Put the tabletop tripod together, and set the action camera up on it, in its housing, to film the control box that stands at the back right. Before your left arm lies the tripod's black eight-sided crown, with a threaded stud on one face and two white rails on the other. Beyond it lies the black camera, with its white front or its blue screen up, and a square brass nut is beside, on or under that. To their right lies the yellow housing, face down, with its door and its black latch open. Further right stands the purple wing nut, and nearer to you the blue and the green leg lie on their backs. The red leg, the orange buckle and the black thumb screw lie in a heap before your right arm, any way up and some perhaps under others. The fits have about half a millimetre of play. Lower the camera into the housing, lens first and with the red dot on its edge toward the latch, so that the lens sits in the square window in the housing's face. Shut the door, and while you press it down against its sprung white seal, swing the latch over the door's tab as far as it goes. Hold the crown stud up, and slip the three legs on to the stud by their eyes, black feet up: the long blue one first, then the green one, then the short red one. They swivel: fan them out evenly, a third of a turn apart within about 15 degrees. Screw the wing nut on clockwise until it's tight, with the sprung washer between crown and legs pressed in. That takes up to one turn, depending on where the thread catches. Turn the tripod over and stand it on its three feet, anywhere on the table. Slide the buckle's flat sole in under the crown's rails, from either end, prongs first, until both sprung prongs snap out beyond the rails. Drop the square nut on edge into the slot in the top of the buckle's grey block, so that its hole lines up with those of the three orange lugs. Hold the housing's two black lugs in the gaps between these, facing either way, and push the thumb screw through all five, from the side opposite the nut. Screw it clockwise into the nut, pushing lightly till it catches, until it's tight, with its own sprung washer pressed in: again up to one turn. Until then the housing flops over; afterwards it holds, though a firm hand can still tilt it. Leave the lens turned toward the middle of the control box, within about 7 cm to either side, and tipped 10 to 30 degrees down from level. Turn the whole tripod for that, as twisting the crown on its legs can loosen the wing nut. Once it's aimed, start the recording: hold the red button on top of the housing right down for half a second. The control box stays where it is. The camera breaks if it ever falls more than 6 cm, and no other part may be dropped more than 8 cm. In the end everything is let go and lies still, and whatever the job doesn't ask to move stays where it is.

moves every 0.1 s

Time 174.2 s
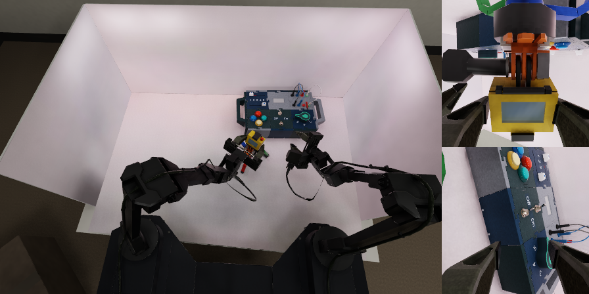C565 R568693348469547583515417553050 L529687343558533574421500562060

R463507471522465485500
R461507466525465488500
R460508463526466491500
R462507461529469496500
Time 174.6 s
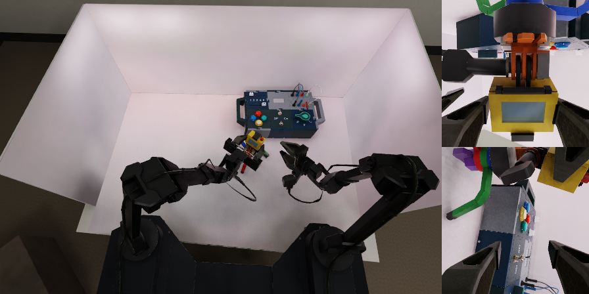C565 R553694338441528576480404521050 L529687343558533574421500562060

R465505461531472500500
R473505469528479504500
R479506477523485507500
R482505493514492506500
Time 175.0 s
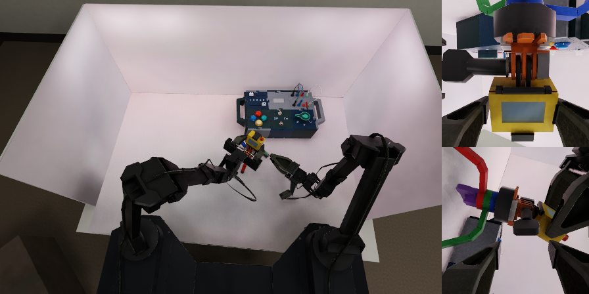C565 R544695330424504565480404483050 L529687343558533574421500562060

R481504502506496505500
R482503504502498502500
R486502504
R493503502
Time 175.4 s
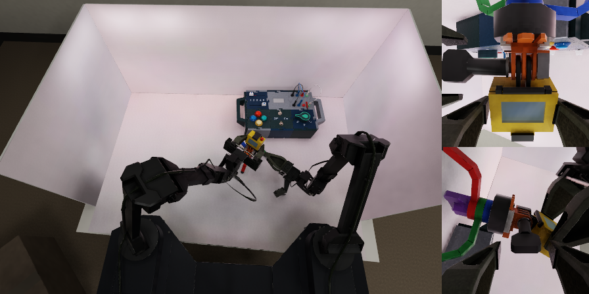C565 R538695332422499563482404477050 L529687343558533574421500562060

R497503500
R499503498
R499503497
R500503497
R499503496
